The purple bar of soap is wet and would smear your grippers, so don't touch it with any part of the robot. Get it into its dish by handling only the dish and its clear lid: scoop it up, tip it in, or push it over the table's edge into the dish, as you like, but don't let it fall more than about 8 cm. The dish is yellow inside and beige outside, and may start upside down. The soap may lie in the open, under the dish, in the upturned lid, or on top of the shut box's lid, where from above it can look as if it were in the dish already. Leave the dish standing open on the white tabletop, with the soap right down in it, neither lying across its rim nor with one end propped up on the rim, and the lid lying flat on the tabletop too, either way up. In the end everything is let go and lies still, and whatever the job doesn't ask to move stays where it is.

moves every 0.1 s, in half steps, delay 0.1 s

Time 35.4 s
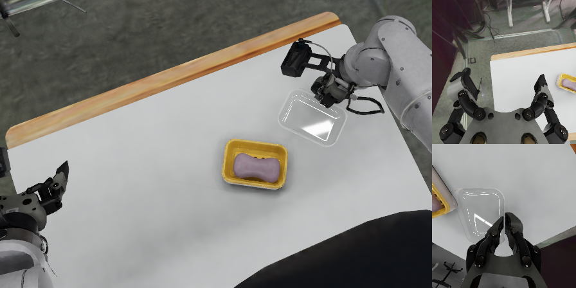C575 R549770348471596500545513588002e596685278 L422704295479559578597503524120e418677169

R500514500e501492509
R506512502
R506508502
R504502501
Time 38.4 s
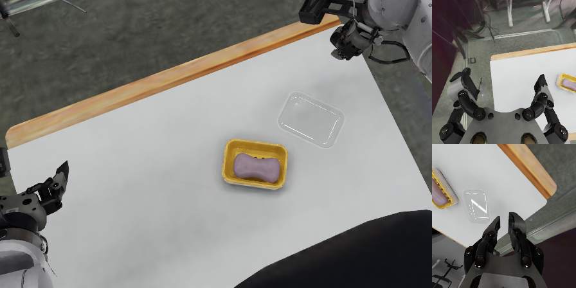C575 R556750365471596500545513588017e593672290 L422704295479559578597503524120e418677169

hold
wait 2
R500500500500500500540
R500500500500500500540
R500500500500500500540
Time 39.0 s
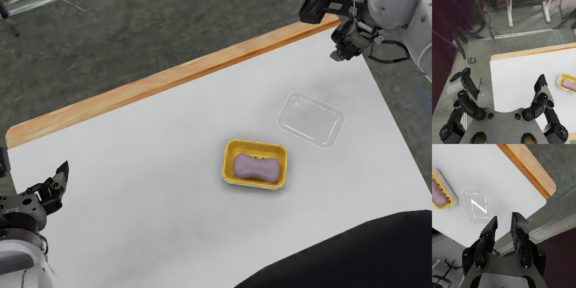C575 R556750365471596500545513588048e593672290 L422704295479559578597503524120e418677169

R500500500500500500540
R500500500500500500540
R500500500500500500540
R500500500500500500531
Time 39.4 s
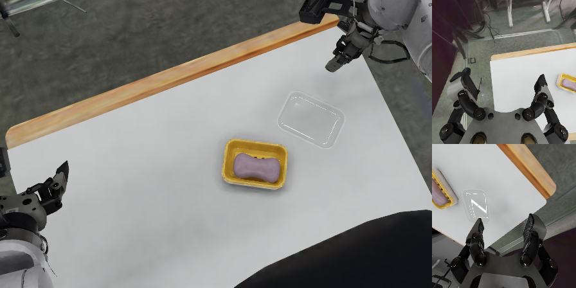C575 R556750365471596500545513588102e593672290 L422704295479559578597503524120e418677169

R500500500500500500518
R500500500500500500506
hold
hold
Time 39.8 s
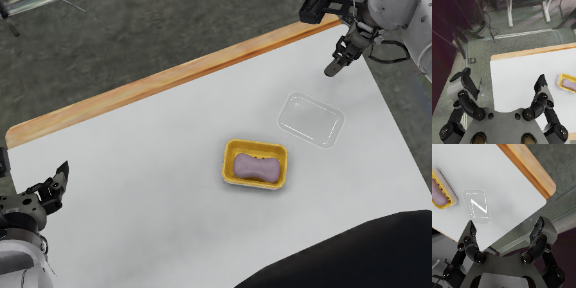C575 R556750365471596500545513588119e593672290 L422704295479559578597503524120e418677169

hold
hold
hold
hold
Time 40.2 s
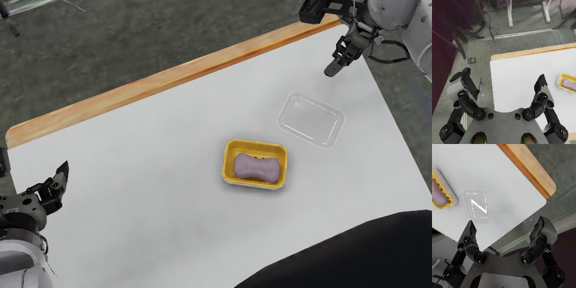C575 R556750365471596500545513588119e593672290 L422704295479559578597503524120e418677169

hold
hold
hold
hold
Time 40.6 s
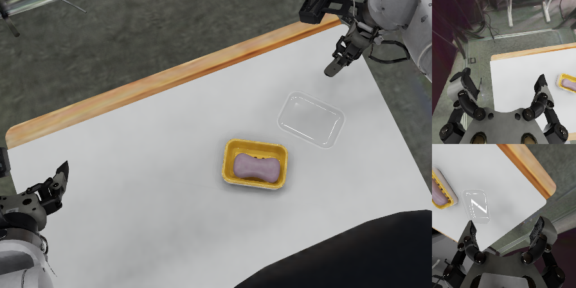C575 R556750365471596500545513588119e593672290 L422704295479559578597503524120e418677169

hold
hold
hold
hold
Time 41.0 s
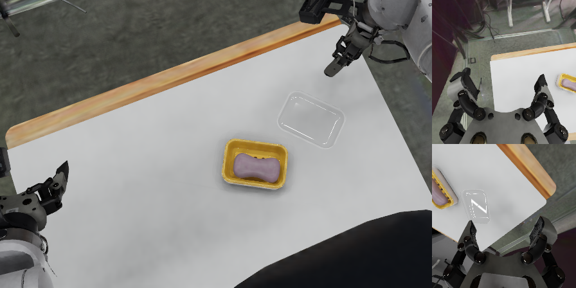C575 R556750365471596500545513588119e593672290 L422704295479559578597503524120e418677169

done
